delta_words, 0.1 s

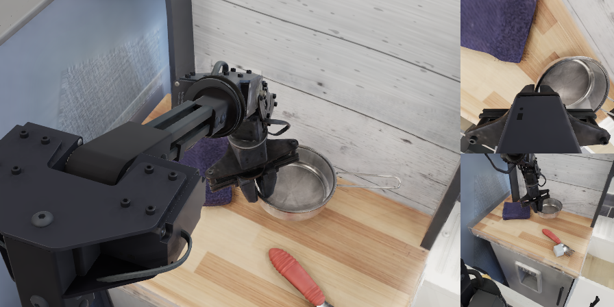R 29 541 380, 13 99 3, 93 -13 33, 6. Camera 606, 0 78 62, 100 0 0

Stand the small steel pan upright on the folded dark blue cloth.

R left 11 up 4 away 4 cw 1 close 6
